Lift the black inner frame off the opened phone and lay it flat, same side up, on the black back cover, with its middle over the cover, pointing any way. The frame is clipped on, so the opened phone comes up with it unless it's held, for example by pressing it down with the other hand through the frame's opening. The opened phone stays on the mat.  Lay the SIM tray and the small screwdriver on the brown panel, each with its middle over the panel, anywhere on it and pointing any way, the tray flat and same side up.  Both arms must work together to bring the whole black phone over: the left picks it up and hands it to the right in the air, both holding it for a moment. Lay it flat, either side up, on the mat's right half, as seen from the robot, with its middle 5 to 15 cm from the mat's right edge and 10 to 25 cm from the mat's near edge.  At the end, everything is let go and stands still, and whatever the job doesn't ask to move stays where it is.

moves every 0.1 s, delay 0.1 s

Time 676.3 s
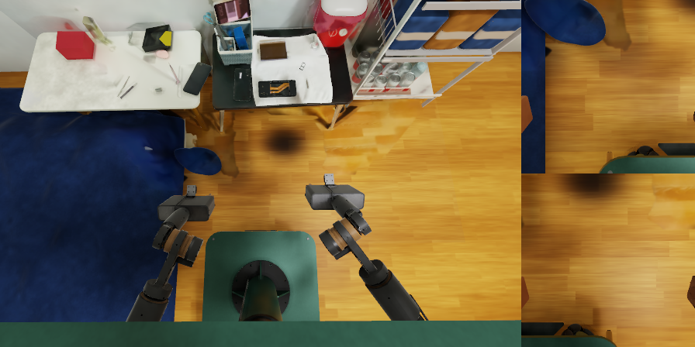C577 R552681281500591542600499501072e585623181 L445689274500591542600500499072e431616167 E500578

B520502500
B520502500
B520502501
B520502501
B520503500
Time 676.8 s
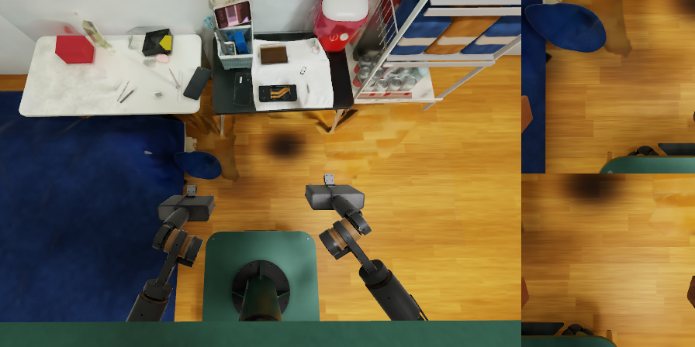C578 R553679278500591542600499501072e586622178 L446687269500591542600500500072e433614163 E500578

B520503500
B520503501
B520502501
B520502501
B520502500
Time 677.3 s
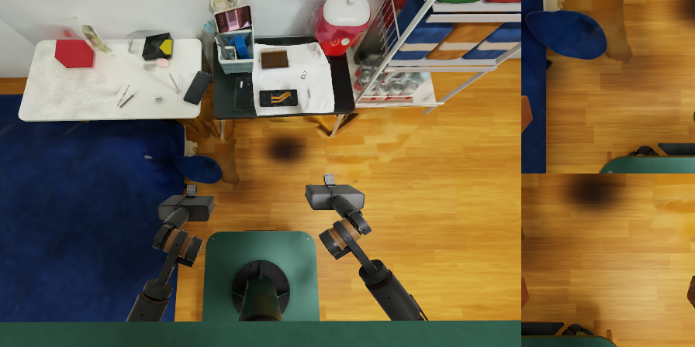C578 R550681278500591542600499501072e582623178 L443688271500591542600500500072e429615164 E500578

B520502500
B520502501
B520502501
B520502500
B520502500
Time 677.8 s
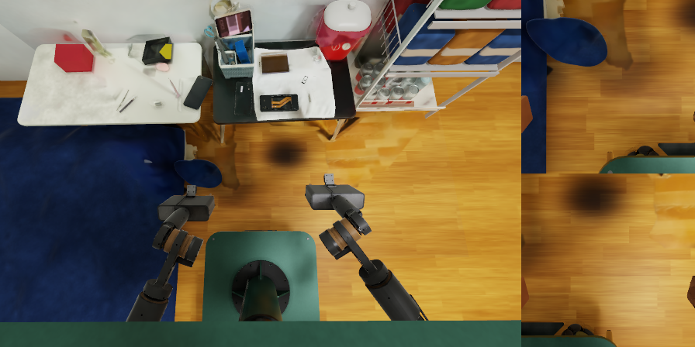C578 R549680279500591542600499501072e582622178 L442688271500591542600500499072e429615165 E500578

B520502501
B519502501
B519502501
B519502501
B520503500
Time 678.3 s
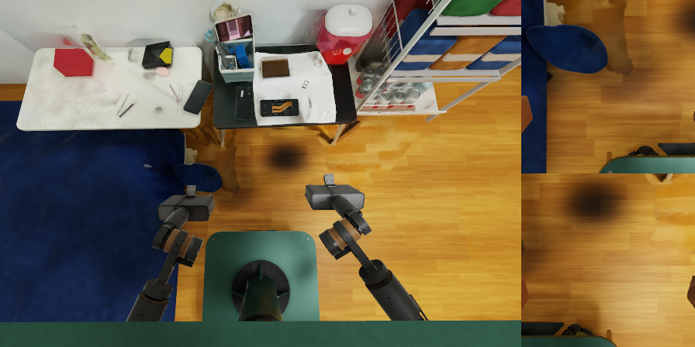C578 R553681279500591542600499501072e586623179 L446688271500591542600500500072e433615165 E500578

B520503501
B520503501
B520502500
B520502500
B520502500
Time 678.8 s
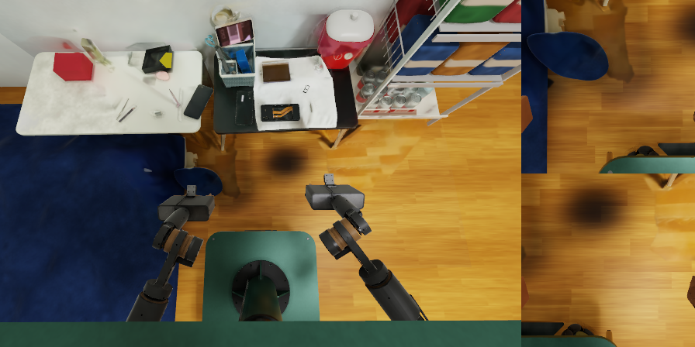C578 R554681278500591542600499501072e587624178 L447689270500591542600500500072e434616164 E500578

B520502501
B520502501
B520502501
B520502500
B520502500
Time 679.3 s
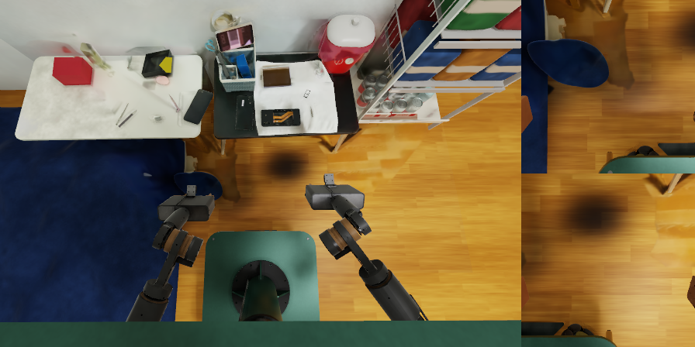C578 R549680283500591542600499501072e581623183 L442688275500591542600500500072e428615169 E500578

B520502501
B520502501
B520502501
B520503500
B520503500
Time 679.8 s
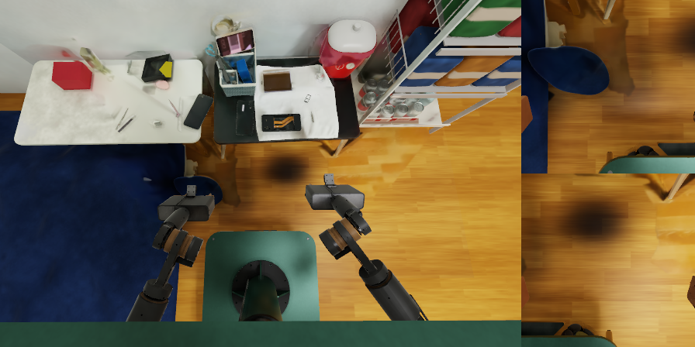C578 R549681280500591542600499501072e582623180 L442688273500591542600500499072e429615166 E500578

B520503501
B520502501
B520502500
B520502500
B520502501
